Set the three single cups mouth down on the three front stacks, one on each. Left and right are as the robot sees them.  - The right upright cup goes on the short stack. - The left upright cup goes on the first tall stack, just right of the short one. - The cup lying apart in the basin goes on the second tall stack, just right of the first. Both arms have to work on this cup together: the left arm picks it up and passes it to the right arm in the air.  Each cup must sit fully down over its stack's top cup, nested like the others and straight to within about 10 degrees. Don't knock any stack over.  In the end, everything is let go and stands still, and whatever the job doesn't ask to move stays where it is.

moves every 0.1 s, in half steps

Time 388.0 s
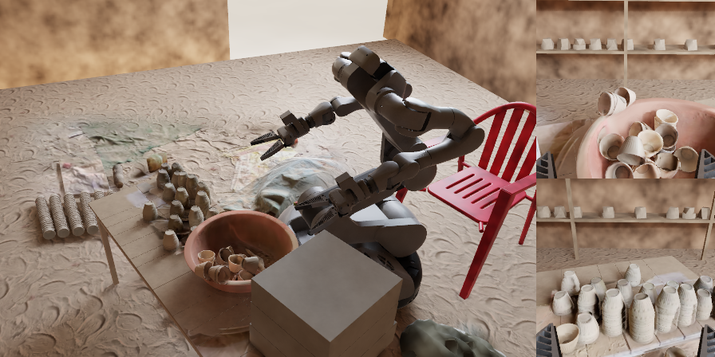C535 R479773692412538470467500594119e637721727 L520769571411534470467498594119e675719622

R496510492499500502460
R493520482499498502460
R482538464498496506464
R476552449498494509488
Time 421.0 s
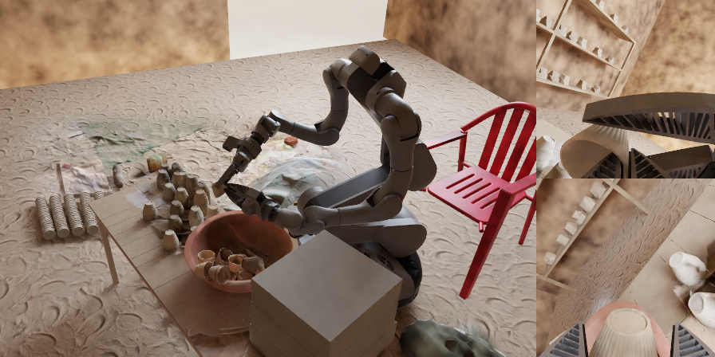C535 R442778630442546432487577562073e561769713 L449777634423496564558455568005e599765584

R494496498502500501495
R496498499502500501492
R497498500502500501492
R496498502502500501492
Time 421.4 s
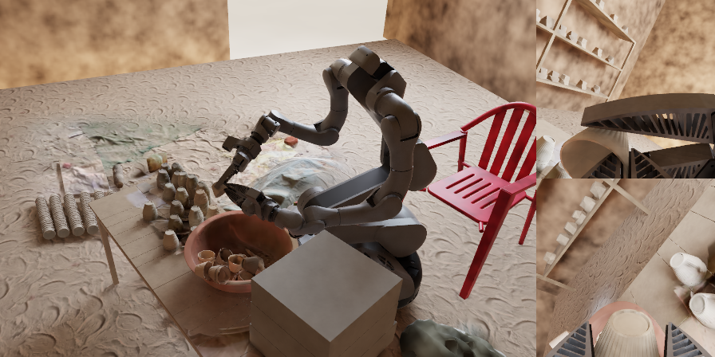C535 R442778629442546432487577563061e561769713 L449777634423496564558455568005e599765584

R496498502502500501492
R497498500500500500492
R499500502500500500492
R499500502500500500492
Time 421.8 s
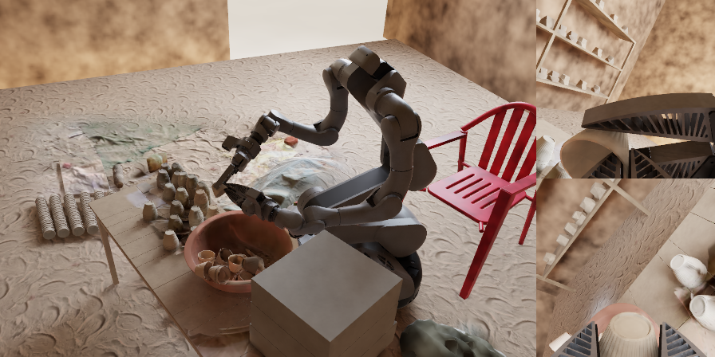C535 R441778629442546432487577563052e560769713 L449777634423496564558455568005e599765584

R500500500500500500495
R500500500500500500495
R500500500500500500506
hold
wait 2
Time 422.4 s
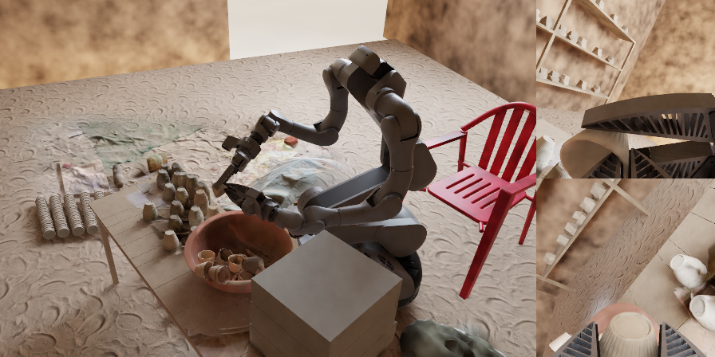C535 R441778629442546432487577563052e560769712 L449777634423496564558455568005e599765584

L500500500500500500528
L500500500500500500528
L500500500500500500517
hold
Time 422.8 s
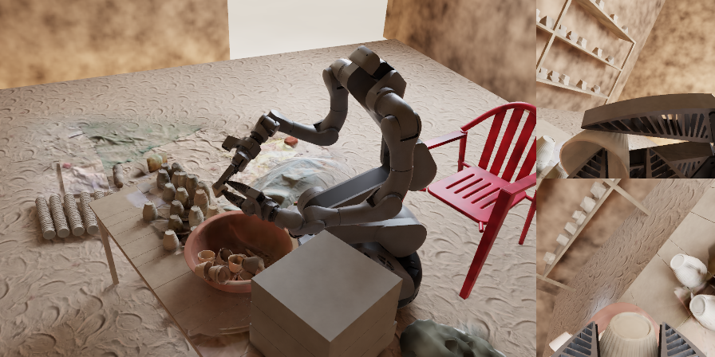C535 R441778629442546432487577563052e560769713 L449777634423496564558455568031e599765584

hold
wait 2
R493498510 L508502493
R485496519500500503500 L518502486
R475498539507496510500 L536506467
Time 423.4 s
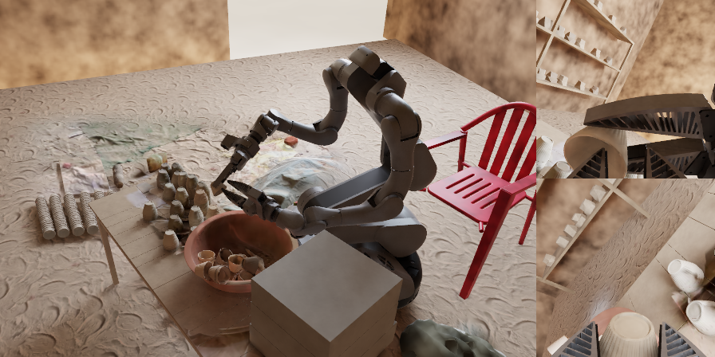C535 R439777632442545432485576563052e559768715 L451776632423495564559456567031e601765584

R469504554514494518500 L550508455
R468520568525490529500 L558512451
R472532572532488537500 L559514452
R476544577535486540500 L544514466
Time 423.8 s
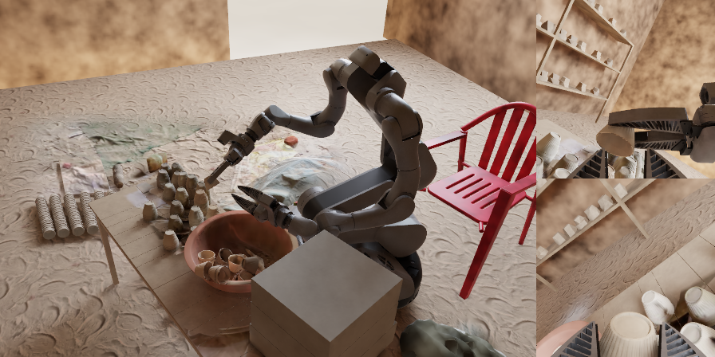C535 R431780646436542436465557574052e558767728 L461776623423495564559456567031e610764581

R477540576534486541500 L528512476
R480546573534486541500 L515506487
R480546573532486540500 L506506492
R478548574530488536500 L504504495
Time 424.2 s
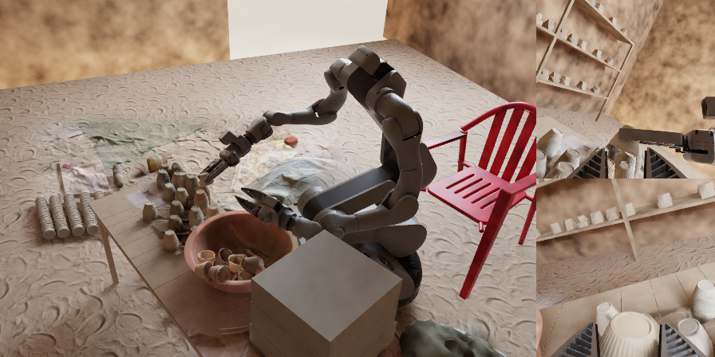C535 R424787662429536440445525580052e562762745 L464777622423495564559456567031e613763581

R477546573528488532500 L502504494
R479544567522490524500 L501504496
R477542566517492518500 L501506496
R485532546510496513500 L501504496
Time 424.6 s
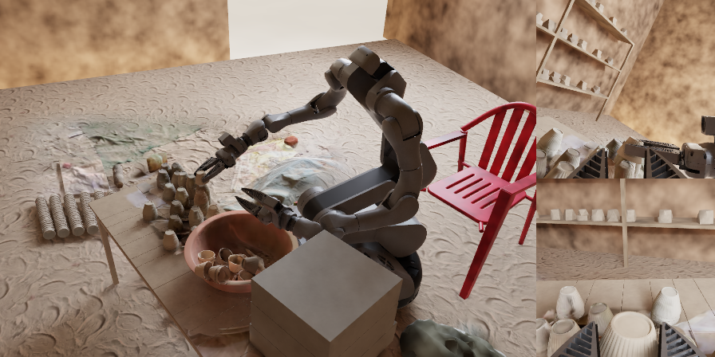C535 R419795675426532440438503578052e563758752 L464777621423495564559456568031e613763581

R490522530507498508500e501500498 L500504497
R500514510
R500504503
R500494500
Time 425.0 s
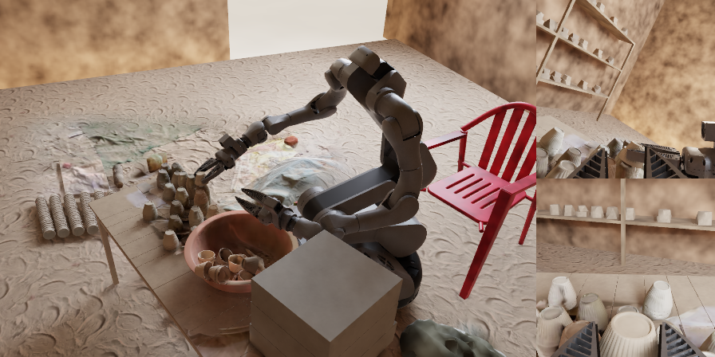C535 R418798678426533441437500578052e563758752 L464777621423496564559455568031e613763580

R500494500
hold
hold
hold
R501506498
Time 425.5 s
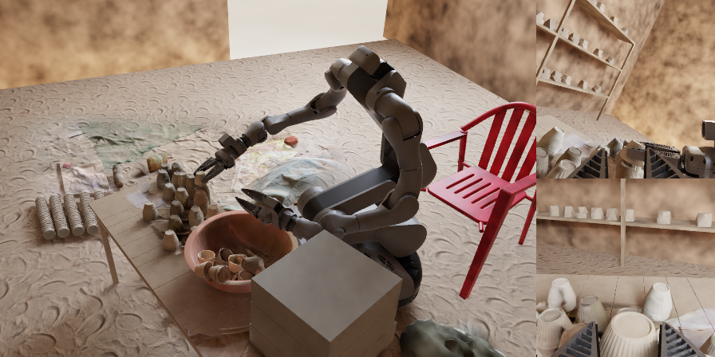C535 R418797678426532441437500578052e563758752 L464777621423496564559455568031e613763580

R501512498
R503526500
R502532497
R501534496
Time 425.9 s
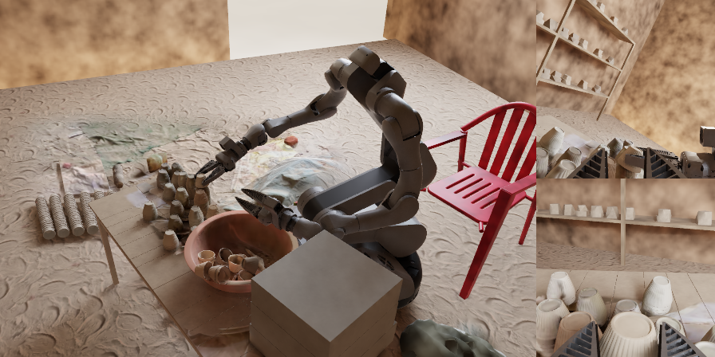C535 R418802678426532441437500578052e563759750 L464777621423496564559455568031e613763580

R500532497
R500526497
R500522497
R501514496
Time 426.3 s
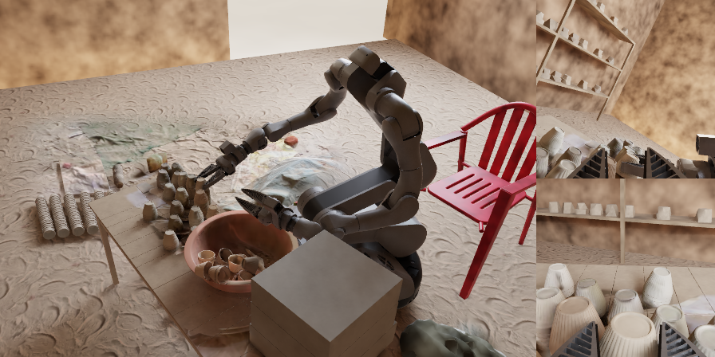C535 R418806678426532441437500578052e563760749 L464777621423496564559455568031e613763580

R501510496
R501506496
R502506497
R502504497
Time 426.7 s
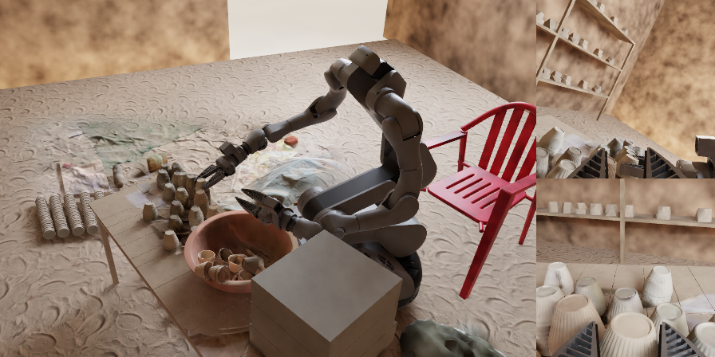C535 R418807678426532441437500578052e563760748 L464777621423496564559455568031e613763580

R501504496
R501504496
R502504497
R502504497
R502502497
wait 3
R500502500500500500514
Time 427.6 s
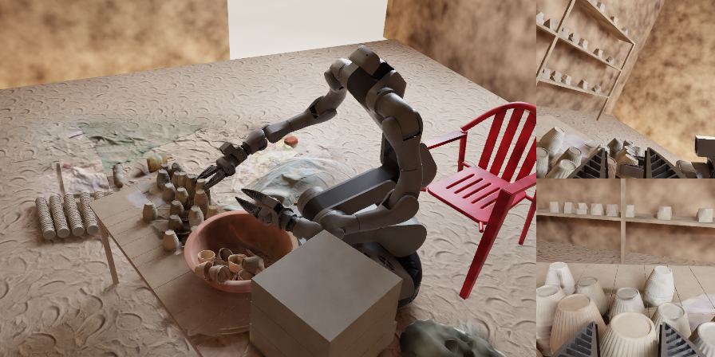C535 R418807678426532440437500578054e563760748 L464777621423496564559455568031e613763580

R500502500500500500508
hold
hold
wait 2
R506490505
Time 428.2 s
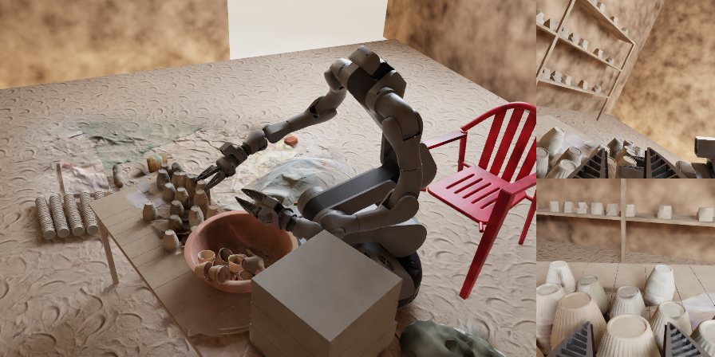C535 R418807678426532440437500578060e563760749 L464777621423496564559455568031e613763580

R513480510
R539466522502504497525
R560460531506508492525
R588464530508512486514
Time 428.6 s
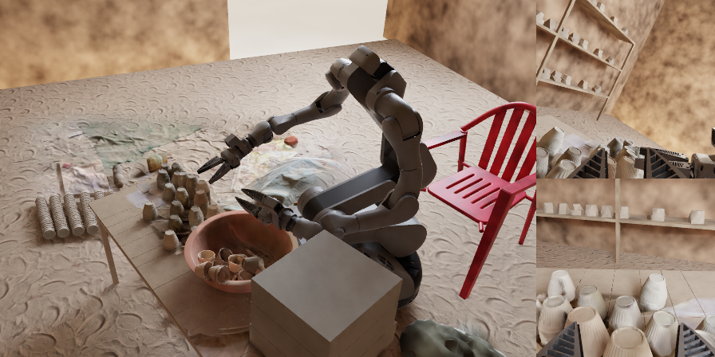C535 R425798682424534445441499581083e571756754 L464777621423496564559455568031e613763580

R605468530509514484500
R611472527511514483500
R605476527509514482500
R581484519505510486500
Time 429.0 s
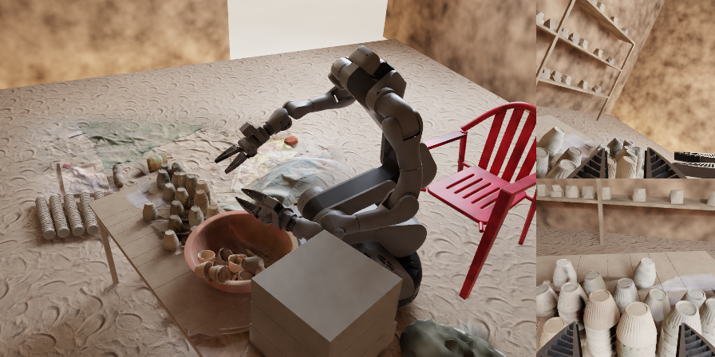C535 R443790688423544455449499586084e586749760 L464777621423496564559455568031e613763580

R557494514504506491500
R528500509502504494500
R513502503
R505502504
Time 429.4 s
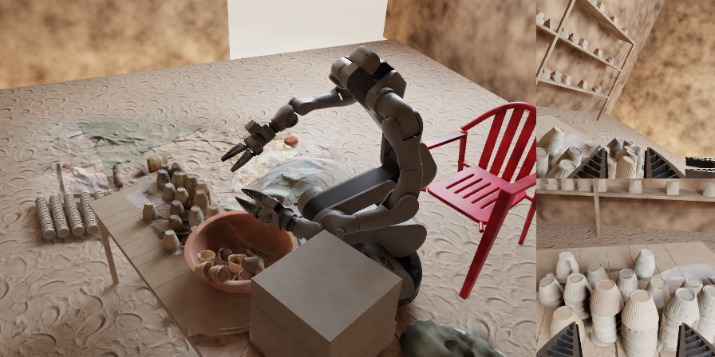C535 R448789689423547457451500587084e590747761 L464777621423496564559455568031e613763580

R503502502
R503504502
R503504502
hold
hold
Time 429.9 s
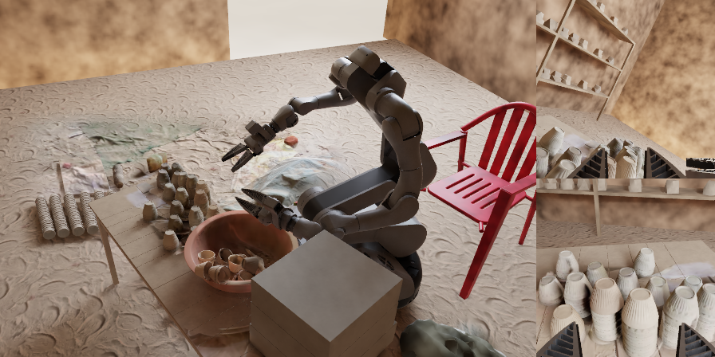C535 R448789689423547457451500587084e591747761 L464777621423496564559455568031e613763580

hold
hold
hold
hold
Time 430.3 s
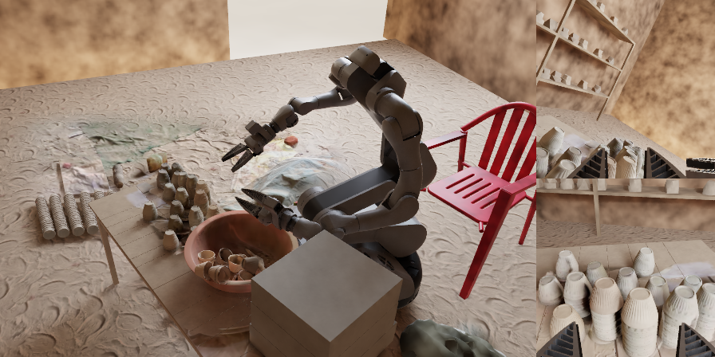C535 R448789690423548457451500587084e591747761 L464777621423496564559455568031e613763580

hold
hold
hold
hold
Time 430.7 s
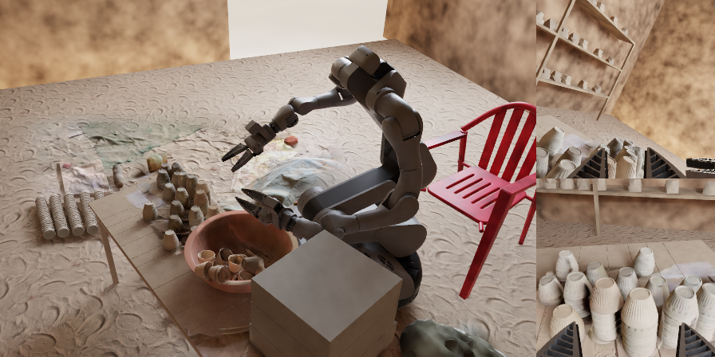C535 R448789690423548457451500587084e591747761 L464777621423496564559455568031e613763580

hold
hold
hold
hold
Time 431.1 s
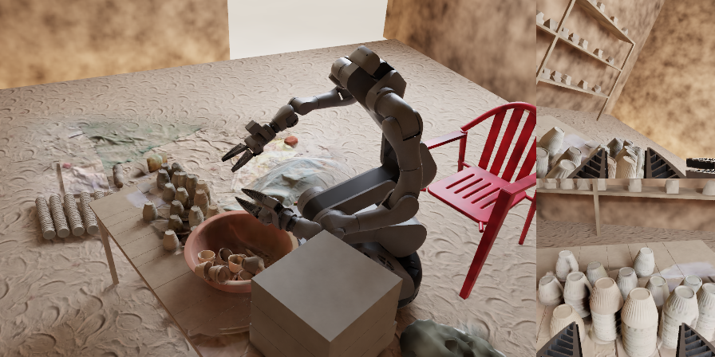C535 R448789690423548457451500587084e591747761 L464777621423496564559455568031e613763580

done
